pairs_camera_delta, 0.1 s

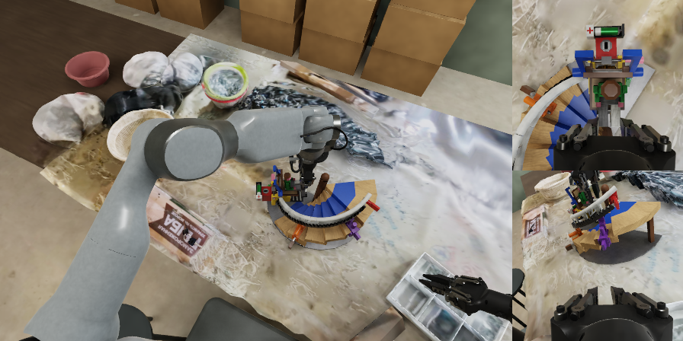R 419 269 752, -62 -8 78, 74 -38 55, 21. L 145 42 948, 1 52 86, 1 -86 52, 32. Camera 949, 0 -53 -85

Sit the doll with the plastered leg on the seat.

R: position x=+0 y=+0 z=+0 rotation rx=+0.1 ry=+0.0 rz=+0.0 grip=+1 | L: position x=-4 y=+4 z=+3 rotation rx=-0.3 ry=-0.4 rz=+0.3 grip=-3
